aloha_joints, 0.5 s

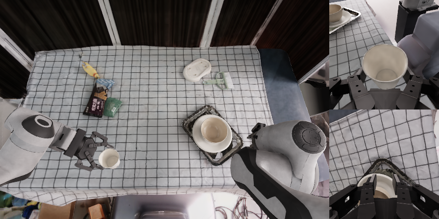R joints -6 -10 -5 -159 -3 161 48, 423 -332 154, 20 -5 -98, -96 20 -21, 30. L joints 20 9 -3 -144 -43 112 112, 352 208 118, -24 -74 -63, -95 31 -1, 66. Camera 236 -17 873, 40 1 -92, 4 -100 0
[0.344, 0.161, -0.061, -2.513, -0.750, 1.949, 1.949, 0.77, -0.110, -0.178, -0.091, -2.781, -0.061, 2.809, 0.844, 0.36]

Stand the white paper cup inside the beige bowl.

[0.251, 0.118, -0.144, -2.529, -0.873, 2.010, 1.840, 0.78, -0.110, -0.178, -0.091, -2.781, -0.060, 2.809, 0.844, 0.35]
